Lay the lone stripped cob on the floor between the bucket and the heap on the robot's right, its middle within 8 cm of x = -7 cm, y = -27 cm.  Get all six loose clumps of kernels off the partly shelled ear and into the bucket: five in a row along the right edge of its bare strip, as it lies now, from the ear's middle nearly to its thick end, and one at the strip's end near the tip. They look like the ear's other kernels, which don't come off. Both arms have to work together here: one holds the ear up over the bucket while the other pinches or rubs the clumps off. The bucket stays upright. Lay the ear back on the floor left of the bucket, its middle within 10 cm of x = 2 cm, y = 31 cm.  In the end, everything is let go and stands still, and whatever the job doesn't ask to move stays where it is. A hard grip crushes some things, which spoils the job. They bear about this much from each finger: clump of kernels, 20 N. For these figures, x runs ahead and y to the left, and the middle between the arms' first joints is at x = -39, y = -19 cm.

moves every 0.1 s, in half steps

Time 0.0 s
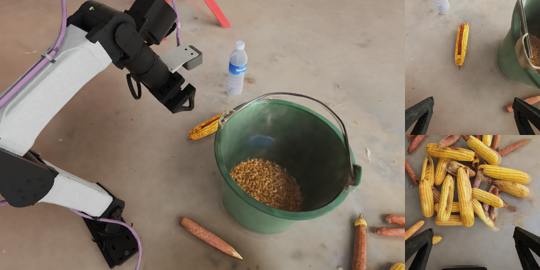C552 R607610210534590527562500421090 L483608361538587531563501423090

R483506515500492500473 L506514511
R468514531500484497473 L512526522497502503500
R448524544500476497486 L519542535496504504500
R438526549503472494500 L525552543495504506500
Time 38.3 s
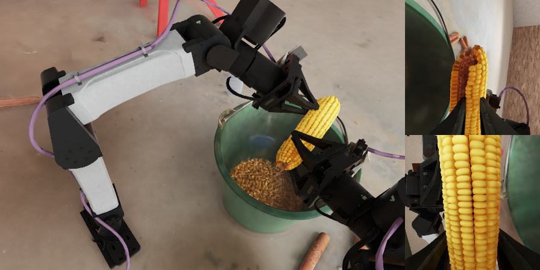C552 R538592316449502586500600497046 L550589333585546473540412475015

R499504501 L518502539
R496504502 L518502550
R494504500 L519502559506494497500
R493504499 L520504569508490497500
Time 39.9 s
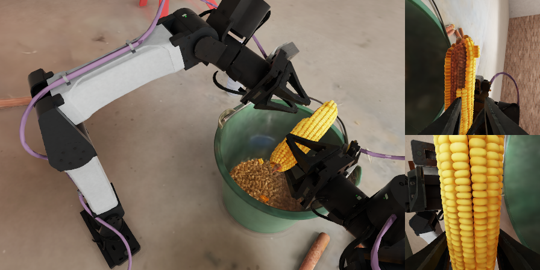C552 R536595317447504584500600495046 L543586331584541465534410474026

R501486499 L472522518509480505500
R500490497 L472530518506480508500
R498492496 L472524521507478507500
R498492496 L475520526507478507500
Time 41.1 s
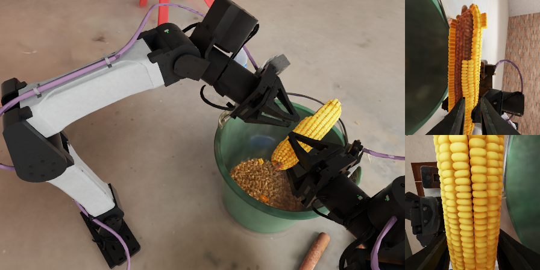C552 R537594317448502585500600497046 L538588324584541465534410473017

R499496499 L490522543506480508500
L489520541507480507500
L491518536506482505500
L492514531504484504500
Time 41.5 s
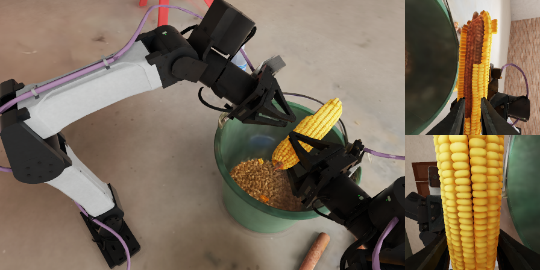C552 R537593317448502585500600497046 L537590326585544470537411474017

L496506524503488503500
L500502514501494501500
L500500506
hold
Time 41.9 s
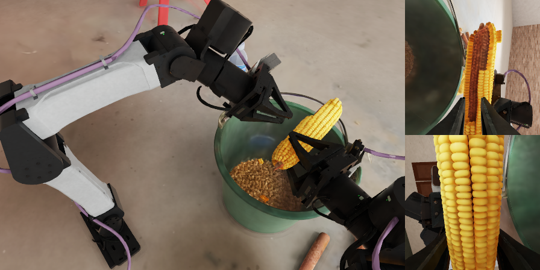C552 R537593317448502585500600497046 L537591328585545474539412474017

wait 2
L510500495500508500500
L517502494501514499500
L528504488501522499500
L532508483501528499500
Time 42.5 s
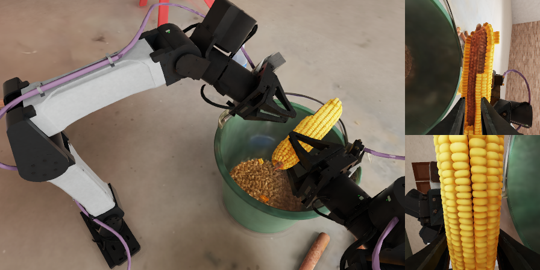C552 R537593317448502585500600497046 L539591328585545471537411472017

L532510481501530499500
L521508478501526499500
L516500474500518500500
L513492471500514500500
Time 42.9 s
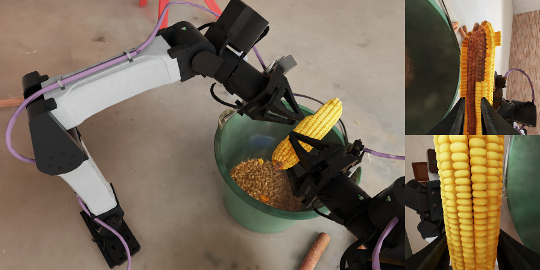C552 R537593317448502585500600497046 L542591328582545465535412469017

L515486473500510500500
L517488470499510501500
L515498476497508503500
L511506483497506503500
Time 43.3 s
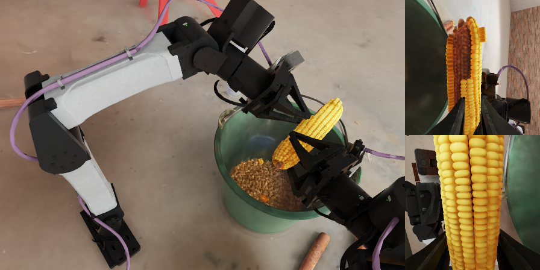C552 R537593317448502586500600497046 L544588326583543464532411467017

L508510486496506504500
L508510486496506504500
L508510486496506504500
L508508486496506504500
L507508487497504503500
L504506487
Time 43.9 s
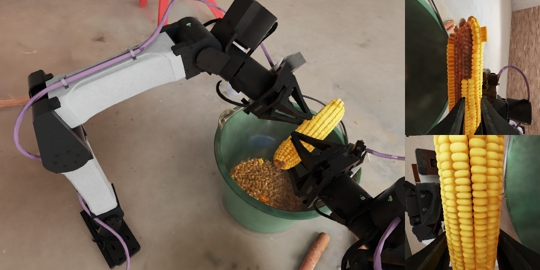C552 R538593317449503586500600497046 L545589326582544464533411467017

R496498499 L501504487
R496498499 L501504487
R494498500 L501502487
R494498500 L500502489
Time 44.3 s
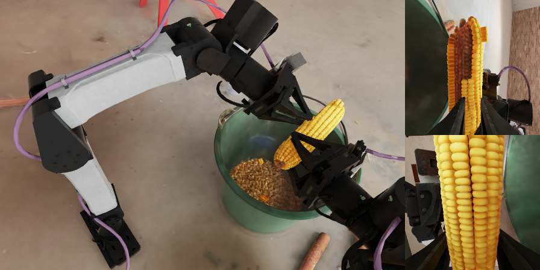C552 R538593317449503586500600497046 L545589326582545464534412467017

R494498500 L500502489
R494498500 L500502489
R496498499 L500502489
R496498499 L500502489
R496498499 L500502489
R496498499 L498502490
R496498499 L498502490
R496498499 L498502490
R496498499 L498502490
R496498499 L500502492
R496498499 L493498493
R496498499 L486496498
R496498499 L479498502
R496498499 L473498508
R496498499 L469500509
L466502512
L471502514
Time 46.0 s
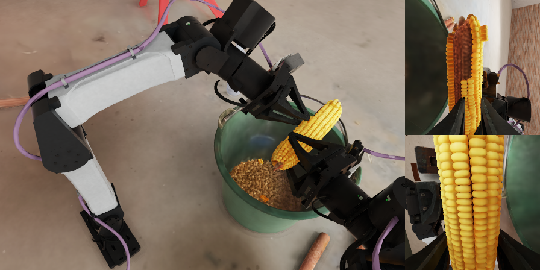C552 R536593316448503585500600496046 L543589326581544461533411468017

R504498501 L474508516
R507498501 L478512518
R509498503 L479516522
R509498503 L481516520
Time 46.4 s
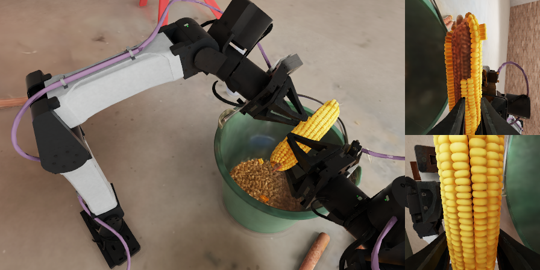C552 R536594316447503585499600496046 L543590326581542459531410468017

R509496503 L481514520502496504500
R509496503 L481512520503494506500
R507494501 L481512520503494506500
R507494501 L481512520503494506500
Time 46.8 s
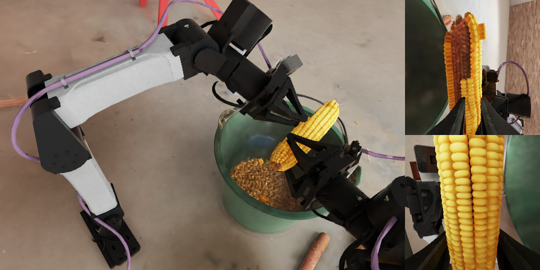C552 R536594316447503585499600496046 L542590325581542459530410468017

R507494501 L482512522503494506500
R506494503 L484510520503492506500
R504502501 L491500521506492500500
R504502501 L494500521506492500500
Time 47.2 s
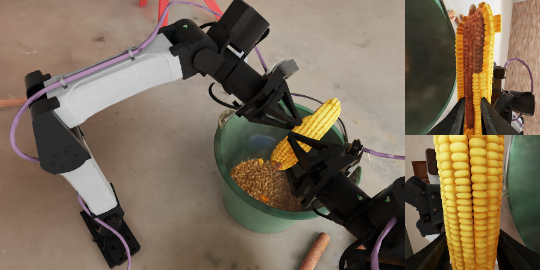C552 R536593316447502585500600498046 L540592325579544457533411469017

R504502501 L498496520507492498500
R504502501 L501498517507494498500
R503506500 L503494511506496497500
R500508500 L504492507504498496500
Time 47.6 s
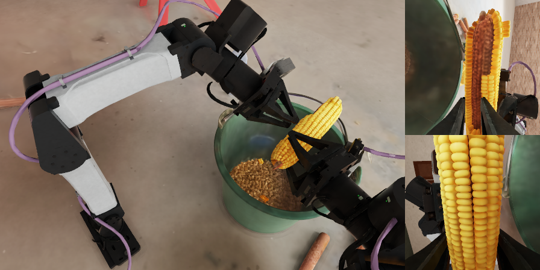C552 R536592316448501585500600499046 L540593327579546460535412468017

R500508500 L504490504
R500508500 L504490501
R500506500 L504490501
R500508500 L503490500
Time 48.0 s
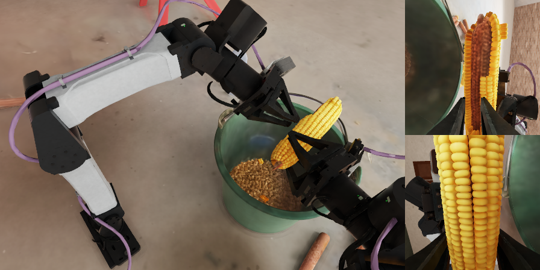C552 R536593316448501585500600498046 L540592327580545461534412467017

R500506500 L503492500
L501494499
L501496499
L501496499
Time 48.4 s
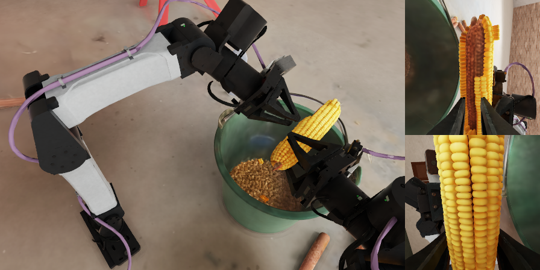C552 R536593316448502585500600497046 L540592328580545461533412467017

hold
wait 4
L508500494497502500500
L514502491494504500500
L515504492494504500500
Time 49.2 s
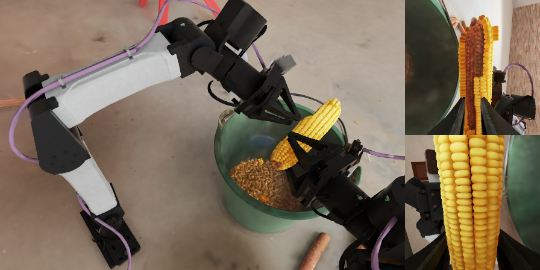C552 R536593316448502585500600497046 L541591328581544461533411468017

L517502491494504500500
L518502490496504502500
L519500485496504502500
L521502487496504502500
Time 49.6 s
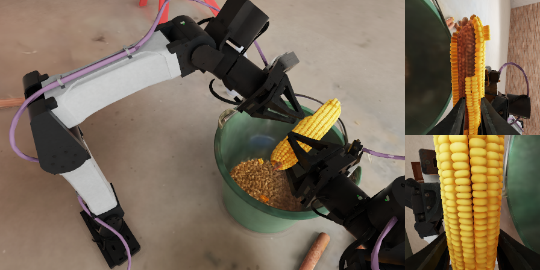C552 R536593316448502585500600497046 L542589326581543461531411468017

L521504487496504504500
L522506491496502504500
L518510492497502506500
L513518495496502507500
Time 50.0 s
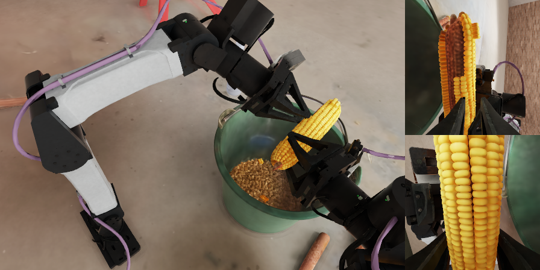C552 R536593316448502585500600497046 L543587325581542460530410468017

L513520498496500507500
L511524500497500509500
L511524500497500509500
L511524500497502509500
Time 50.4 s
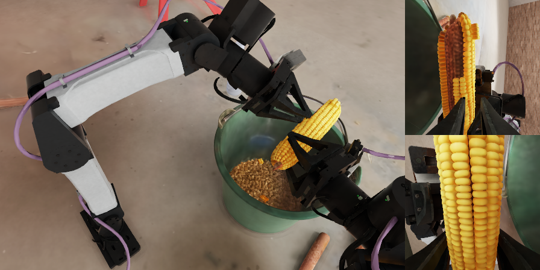C552 R536593316448502585500600497046 L544587325581542459531410468017

L508522500497500506500
L504516498
R496498499 L501512499
R496498499 L500512497
